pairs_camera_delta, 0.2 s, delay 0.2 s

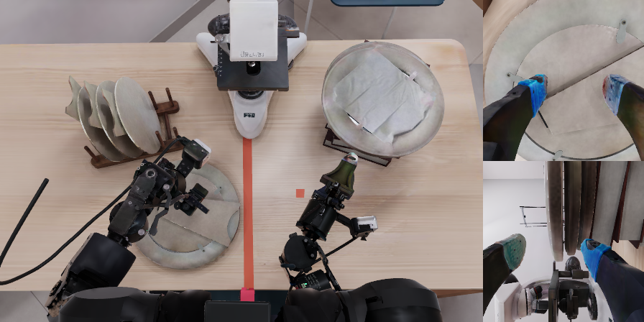R 202 4 883, 50 -82 28, 1 33 94, 51. L -114 58 983, 19 10 98, 79 58 -21, 49. Camera 998, -1 -34 -94

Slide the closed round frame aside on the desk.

R: grip=-1 | L: position x=+51 y=+4 z=-4 rotation rx=-1.6 ry=+3.8 rz=+17.0 grip=+41
